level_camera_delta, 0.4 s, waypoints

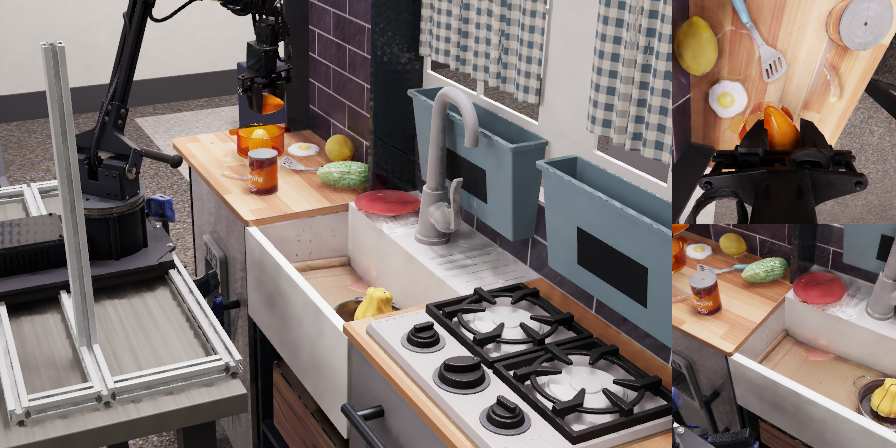R -110 452 1494, -5 100 8, -77 2 -64, 29. Camera 697, 0 41 91, 100 0 0

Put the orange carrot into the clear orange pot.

R478530538490489495471
